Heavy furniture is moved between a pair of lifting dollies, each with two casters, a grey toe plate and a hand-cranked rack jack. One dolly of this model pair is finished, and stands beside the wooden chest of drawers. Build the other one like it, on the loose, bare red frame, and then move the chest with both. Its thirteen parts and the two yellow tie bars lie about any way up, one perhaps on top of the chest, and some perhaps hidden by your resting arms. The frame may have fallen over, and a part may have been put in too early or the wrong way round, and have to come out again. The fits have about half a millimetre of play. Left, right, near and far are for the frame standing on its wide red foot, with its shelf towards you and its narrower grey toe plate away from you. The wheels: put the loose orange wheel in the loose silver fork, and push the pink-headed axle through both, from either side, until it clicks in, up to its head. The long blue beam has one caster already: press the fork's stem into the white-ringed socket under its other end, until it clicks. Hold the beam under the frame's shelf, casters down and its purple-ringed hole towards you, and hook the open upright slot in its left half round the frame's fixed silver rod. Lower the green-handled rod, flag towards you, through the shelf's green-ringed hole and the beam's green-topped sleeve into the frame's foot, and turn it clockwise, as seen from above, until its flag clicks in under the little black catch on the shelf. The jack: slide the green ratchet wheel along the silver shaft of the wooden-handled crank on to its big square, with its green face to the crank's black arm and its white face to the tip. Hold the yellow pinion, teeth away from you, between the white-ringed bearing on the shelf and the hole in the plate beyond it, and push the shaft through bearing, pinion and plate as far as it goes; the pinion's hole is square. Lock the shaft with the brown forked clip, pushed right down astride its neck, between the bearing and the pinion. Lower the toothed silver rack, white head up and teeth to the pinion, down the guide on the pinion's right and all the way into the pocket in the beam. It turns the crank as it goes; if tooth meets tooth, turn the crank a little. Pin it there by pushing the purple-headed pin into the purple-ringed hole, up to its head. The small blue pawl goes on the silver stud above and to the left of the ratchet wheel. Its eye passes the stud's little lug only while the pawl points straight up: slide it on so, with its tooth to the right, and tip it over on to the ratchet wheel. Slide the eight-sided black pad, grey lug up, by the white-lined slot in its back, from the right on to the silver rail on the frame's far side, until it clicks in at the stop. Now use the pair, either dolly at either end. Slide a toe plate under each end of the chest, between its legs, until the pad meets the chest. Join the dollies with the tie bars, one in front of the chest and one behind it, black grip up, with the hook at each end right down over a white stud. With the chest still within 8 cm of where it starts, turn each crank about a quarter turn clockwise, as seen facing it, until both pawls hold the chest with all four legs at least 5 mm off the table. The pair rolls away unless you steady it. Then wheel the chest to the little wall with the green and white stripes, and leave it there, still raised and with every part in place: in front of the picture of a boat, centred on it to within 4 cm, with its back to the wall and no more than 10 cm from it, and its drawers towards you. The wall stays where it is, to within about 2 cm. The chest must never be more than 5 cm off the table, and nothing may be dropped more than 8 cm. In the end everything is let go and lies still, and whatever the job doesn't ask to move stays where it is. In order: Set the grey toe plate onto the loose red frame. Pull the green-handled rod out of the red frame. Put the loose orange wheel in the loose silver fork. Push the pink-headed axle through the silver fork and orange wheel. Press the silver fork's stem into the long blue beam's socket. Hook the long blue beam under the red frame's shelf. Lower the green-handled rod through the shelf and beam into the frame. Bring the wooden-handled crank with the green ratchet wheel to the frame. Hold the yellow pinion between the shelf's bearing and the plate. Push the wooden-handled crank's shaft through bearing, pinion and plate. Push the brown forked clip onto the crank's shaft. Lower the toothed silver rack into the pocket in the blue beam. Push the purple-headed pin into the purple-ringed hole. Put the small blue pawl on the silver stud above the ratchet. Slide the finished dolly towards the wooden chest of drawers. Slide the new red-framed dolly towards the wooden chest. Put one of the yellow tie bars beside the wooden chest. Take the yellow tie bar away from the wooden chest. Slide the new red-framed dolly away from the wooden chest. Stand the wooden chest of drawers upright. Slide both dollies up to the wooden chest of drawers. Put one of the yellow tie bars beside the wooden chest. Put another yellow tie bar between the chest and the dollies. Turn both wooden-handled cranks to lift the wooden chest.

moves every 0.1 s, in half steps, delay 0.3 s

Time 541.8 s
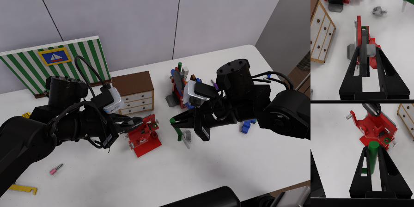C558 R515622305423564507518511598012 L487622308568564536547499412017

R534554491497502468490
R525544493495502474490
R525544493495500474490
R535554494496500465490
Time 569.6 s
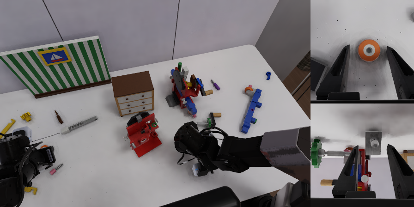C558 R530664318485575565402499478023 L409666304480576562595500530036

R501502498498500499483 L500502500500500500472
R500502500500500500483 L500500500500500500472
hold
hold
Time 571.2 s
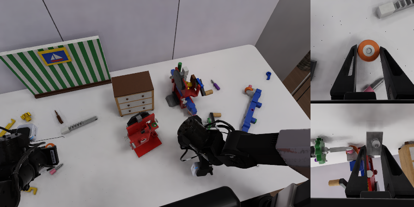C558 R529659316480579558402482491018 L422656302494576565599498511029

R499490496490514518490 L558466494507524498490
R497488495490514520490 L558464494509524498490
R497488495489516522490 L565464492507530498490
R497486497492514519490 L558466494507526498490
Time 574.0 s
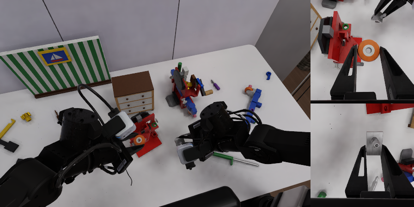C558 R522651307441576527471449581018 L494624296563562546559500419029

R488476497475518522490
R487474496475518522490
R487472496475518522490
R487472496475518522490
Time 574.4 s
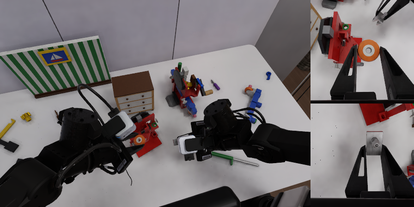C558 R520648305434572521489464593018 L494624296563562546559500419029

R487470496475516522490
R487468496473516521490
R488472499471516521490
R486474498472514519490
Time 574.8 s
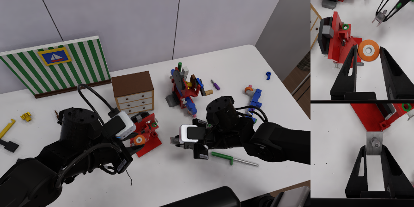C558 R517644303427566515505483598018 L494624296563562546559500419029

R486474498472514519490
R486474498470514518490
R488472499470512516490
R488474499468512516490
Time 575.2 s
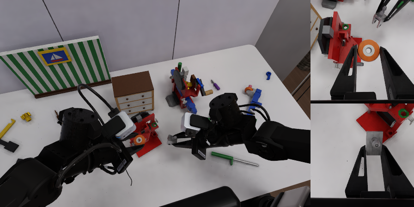C558 R514640302420559509517508598018 L494624296563562546559500419029

R487472500468512516490
R485472500468510516490
R485472502468510516490
R485472502469510514490
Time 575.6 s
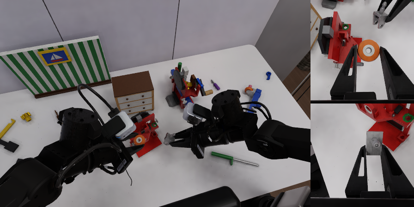C558 R512636300414552503523534591018 L494624296564562546559500419029

R487472502467508513490
R487472502467506513490
R486472504467506511490
R484474504466506511490
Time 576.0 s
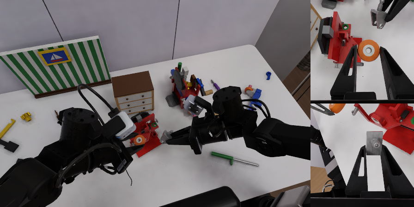C558 R510632299410544496524558578018 L494624296564562546559500419029

R484474504466504511490
R486476506466504509490
R485476508464504508490
R486476506464502508490
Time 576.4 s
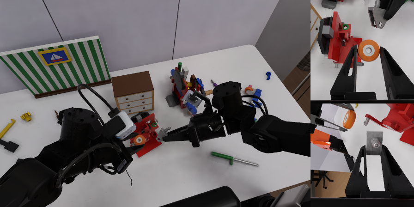C558 R507628299407535488522578558018 L494624296564562546559500419029

R490484505482500505490
R489488507484500504490
R489484507478500504490
R489484507478500504490
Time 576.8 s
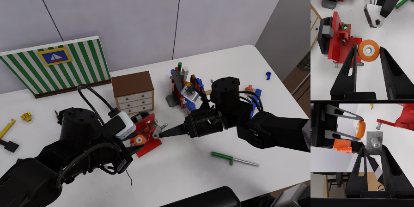C558 R505625300406528482520590538018 L494624296564562546559500419029

R489486507479500502490
R487484509476500503490
R489486509478500504490
R494492507491500502490
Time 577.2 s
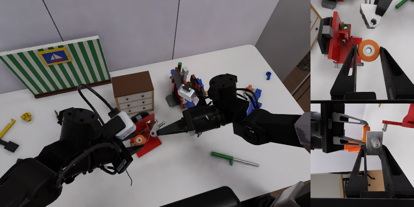C558 R503623300405524477519596522018 L494624296564562546559500419029

R496494505
R497492503
R498492501
R499494502
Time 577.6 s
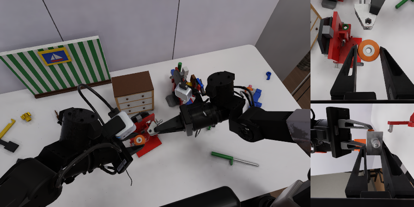C558 R502622301405521475518598511018 L494624296564562546558500419029

R499494502
R499494502
R500496500
hold
hold
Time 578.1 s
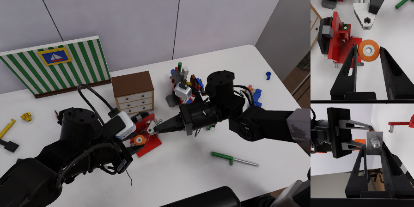C558 R502622301405520475518598512018 L494624296564562546558500419029

L499500504
L498500506499498498490
L503496509501498496490
L508494509
L508494509501500496490
L509496511
L511498512
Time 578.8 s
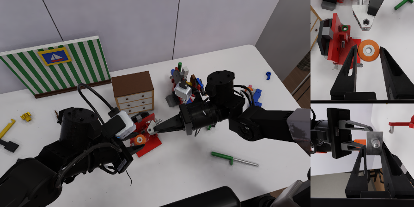C558 R502621301405520475518598512018 L494623297564561546558500419029

L510498509
L510498509
L511496512
L509498511
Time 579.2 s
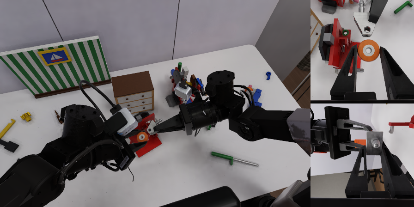C558 R502621301405520475518598512018 L496622298565560546558499419029

L512498510
L514494510
L512494510
L511496512
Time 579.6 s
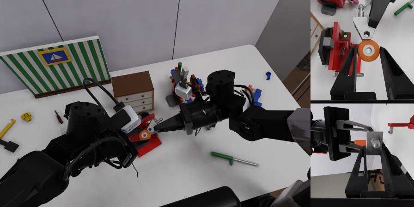C558 R502622302405520476518598512018 L498622299565561545558499419029

L511496512
L510496509
L505496506
L501498502
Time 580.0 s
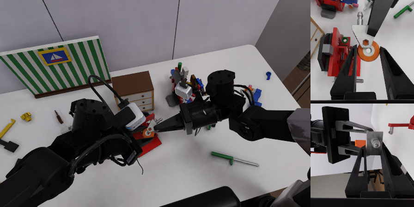C558 R502621302405520476518598512018 L500622301566560546558499418029

L501498502
hold
hold
hold
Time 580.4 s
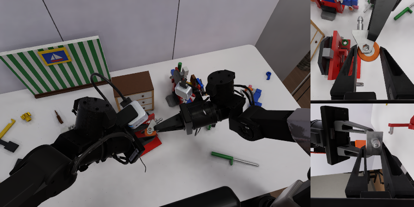C558 R502621302405520476518598512018 L500621301565560546558499419029

hold
hold
L496498505504500501490
L491498508508498500490
L497498510507498498490
L505500506
L504500501
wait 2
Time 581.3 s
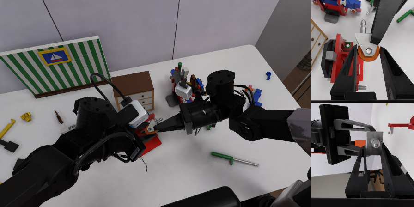C558 R502621302405520476518598512018 L501621303565559548559501419029

hold
L499498502502500501514
L499498502500500500514
L499500502500500500512
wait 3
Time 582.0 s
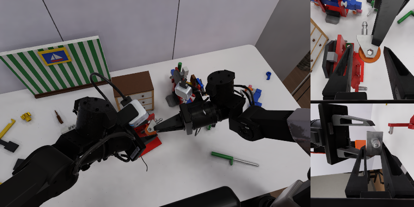C558 R502622302405520476518598512018 L501621303565558549559501419041

hold
L488490492
L474478482
L450484477496500505500
L434490476493498508500
L444500484493496508500
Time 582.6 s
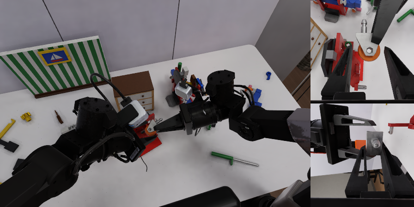C558 R502622302405520476518598512018 L499621301565560547559500419042

L448512487493496510500
L441526487487496515500
L431534488485494516500
L433536488485494516500
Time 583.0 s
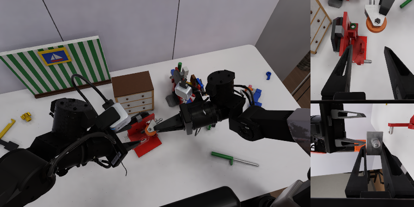C558 R502622302405520476518598512018 L488621298560566546560501420042

L434536489485492516500
L433540488484492518500
L456526493490496512500
L456526493488496511500
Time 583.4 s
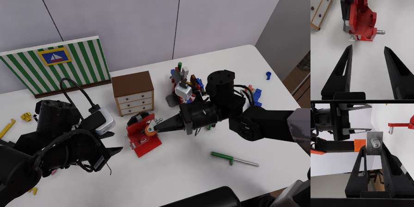C558 R502622302405520476518598512018 L475628295550576540563499422042

L445532490485496514500
L433540488482492518500
L433540488484492518500
L433540488482494518500
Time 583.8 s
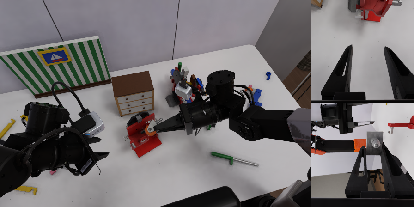C558 R502622302405520476518598512018 L465634293542584535565500424042

L431540486483494516500
L459528492487496509500
L459526492488496511500
L446534486485496514500
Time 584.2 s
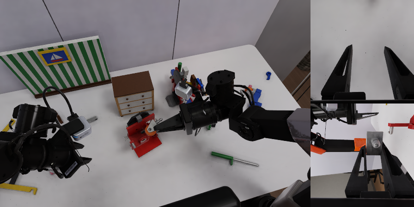C558 R502622302405520476518598512018 L452641291530591528568500426042

L432540484482494518500
L432542484480494517500
L434542485481494515500
L437538486483494514500
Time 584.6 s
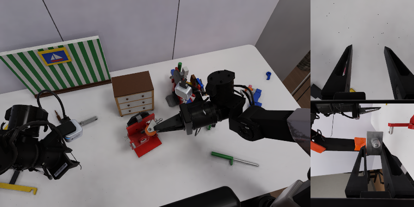C558 R502622302405520476518598512018 L442646290521595522570501428042

L460528488486496511500
L467522490489496509500
L469522491489498507500
L467520492491498508500
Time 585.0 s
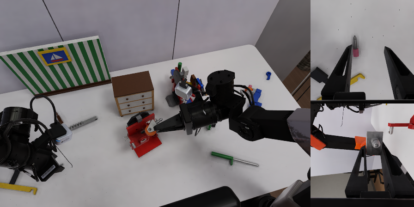C558 R502622302405520476518598512018 L431652288511599513572501431042

L473518492492498506500
L479516494494498505500
L483514495494498505500
L485512494494498505500
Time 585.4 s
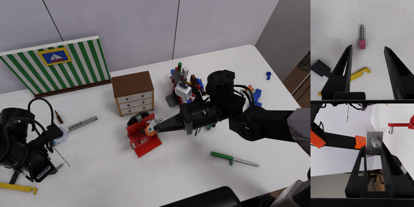C558 R502622302405520476518598512018 L425655287505599508573502431042

L487510496
L485510495495498503500
L484510497495498503500
L490508497
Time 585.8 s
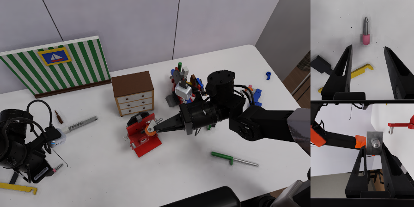C558 R502622302405520476518598512018 L423657286503600506573502432042

L496504499
hold
hold
L501518496499500502489
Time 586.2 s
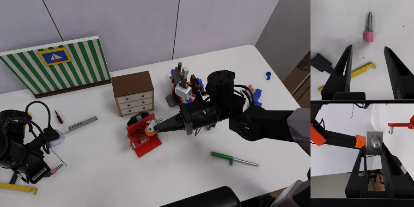C558 R502622302405520476518598512018 L421658285502600504574501433042

L502530494501500502489
L504532493500502500492
L504526493
L503516497
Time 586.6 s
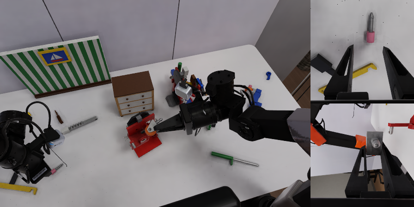C558 R502622302405520476518598512018 L421661285501600504574502433032

L503514497
L502514501
L502518499
L502518499
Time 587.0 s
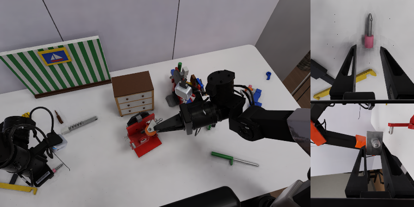C558 R502622302405520476518598512018 L421664285501600505574503433030

L502518499
L502514499
L502508499
L502504499
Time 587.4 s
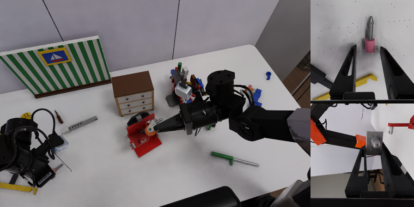C558 R502622302405520476518598512018 L421667285501600505574503433030

L502504499498500499470
L502504499498500499470
L502504499500500500482
L502504499500500500489
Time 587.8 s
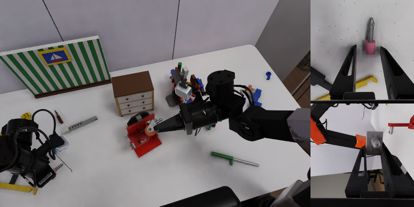C558 R502622302405520476518598512018 L421667285501600505574502433018

L502504499500500500489
L502504499498500499489
L502504499
L502504499
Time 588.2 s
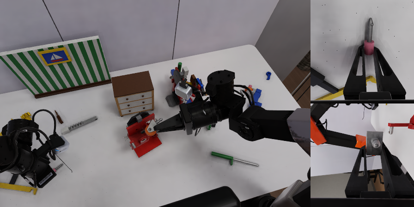C558 R502622302405520476518598512018 L421667285501600505574503433011

L502504499
L502504501
L502504499
L501504498
L501504498
L501504498
R479488494492498506490 L502482501
R458476488486496513490 L502462501500500500490
R441468487487492517490 L507456511510500495490
R437470496485490514490 L509460517519500487490
R432468503487488515490 L511462518522500483490
R455480503493492508490 L502474513515498492490
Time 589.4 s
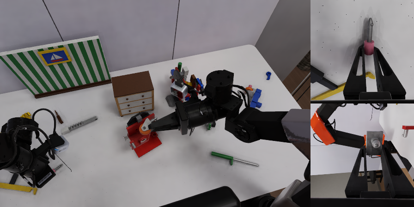C558 R496616300405511472510599505018 L422664284502600504574501432011

R453486505493492508490 L507476512517498491490
R441480508489492509490 L515472513519500485490
R429472506492490514490 L517468511522500483490
R426484509490490512490 L521466508522500482490
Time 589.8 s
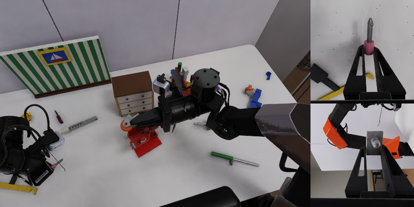C558 R486611301406502467503600497019 L424659287512598515574502433011

R423490513490490512490 L521464506523500480490
R430494513492492512490 L517466505520500481490
R428502512492494512490 L518466503520500483490
R423504513490494514490 L522466504520500481490
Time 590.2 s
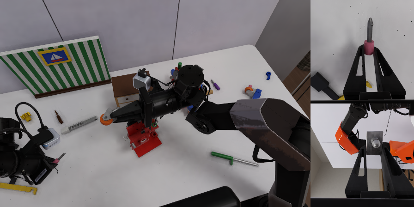C558 R473605302408491461494599490019 L429654290525593528574501432011

R422508510490494512490 L522466504522500482490
R450514506496498507490 L523462507525500478490
R479514502 L527456506528500475490
R495506503 L528454510531500474490
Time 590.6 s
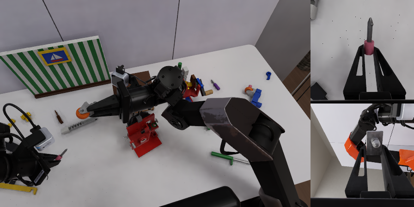C558 R460603304411480458486598484019 L433648291537584540573500431011

R500494500 L528456512531500474490
R500494500 L525460516531500474490
L524462518531498474490
L525466522531500474490
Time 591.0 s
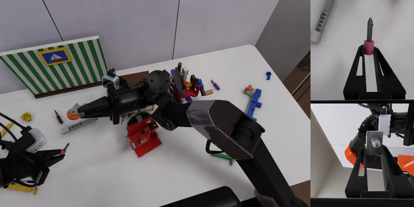C558 R457606305411480458486598483019 L439640294552566554572500431011

L527468523531502474490
L527470523529502473490
L529470521529502473490
L531468513528502475490
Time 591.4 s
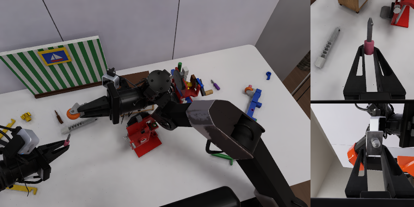C558 R457606305411480458486597483019 L444633299562542566573500432011

L529472507526502476490
L523480500517504484490
L515486498509502490490
L511480499504502493490
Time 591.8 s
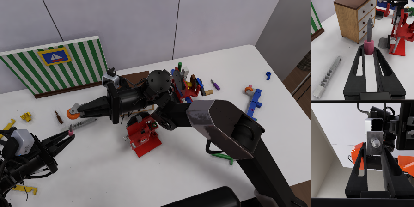C558 R457606305411480458486597483019 L449625302568515572573501432011

L509478498506502495490
L506478500505500497490
L506480500505500497490
L506480500506500495490
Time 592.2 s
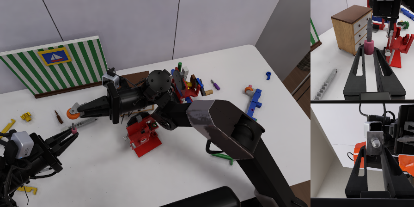C558 R457606305411480458486597483019 L452622302570509571572500430011

L504478499506500495490
L505482497
L502490499
L502492499
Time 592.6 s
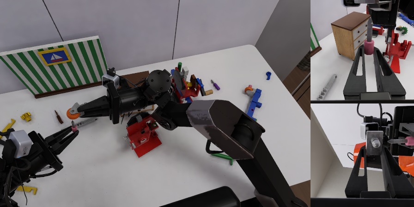C558 R457606305411480458486597483019 L453619302570505571572500430011

L500494500
L500496500
L500496500
L500496500
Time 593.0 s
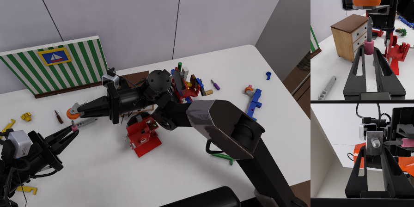C558 R457606305411480458486597483019 L453618302570504571572500430011

L500496500
hold
hold
hold
hold
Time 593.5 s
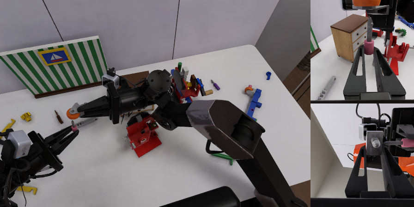C558 R457606305411480458486597483019 L453618302570504572572500430011

hold
L503498505498500499490
L505498510496498499490
L505498510496498499490
L503496505
L501494502
L500496500
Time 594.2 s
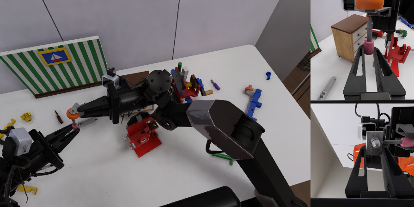C558 R457606305411480458486597483019 L454618303569505572572498431011

hold
hold
hold
L500496500
